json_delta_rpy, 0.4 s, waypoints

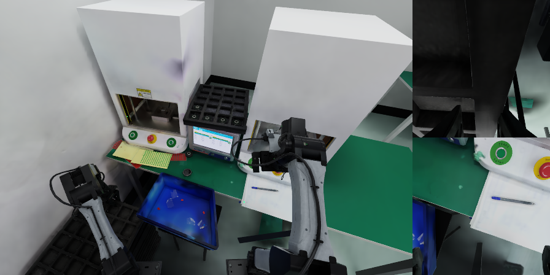R 274 -267 310, 45 3 -89, 1 -100 -3, 98. L 333 436 -119, -18 -34 -92, 95 -31 -7, 30. Camera -93 -21 829, 70 -4 -71, -3 -100 3

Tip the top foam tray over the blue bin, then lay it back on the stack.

{"right": {"position": {"x": -0.1, "y": 0.1, "z": 0.1}}, "left": {"position": {"x": 1.7, "y": -9.4, "z": 90.3}, "rotation": {"roll": 9.6, "pitch": -6.6, "yaw": -8.8}, "grip": 0.35}}
